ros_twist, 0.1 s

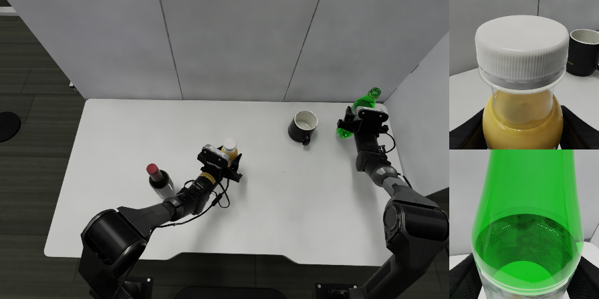R 562 -384 166, 95 -12 -30, -12 -99 0, 60. L 408 27 146, 81 -45 -37, -48 -88 0, 52. Camera 56 21 942, 42 3 -91, 4 -100 -1

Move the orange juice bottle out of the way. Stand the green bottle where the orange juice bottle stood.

right_twist: {linear: {x: 0.000, y: 0.000, z: 0.000}, angular: {x: 0.03, y: 0.00, z: -0.01}}
right_gripper: {position: 0.019}
left_twist: {linear: {x: 0.000, y: 0.000, z: 0.000}, angular: {x: 0.00, y: 0.00, z: 0.00}}
left_gripper: {position: 0.012}
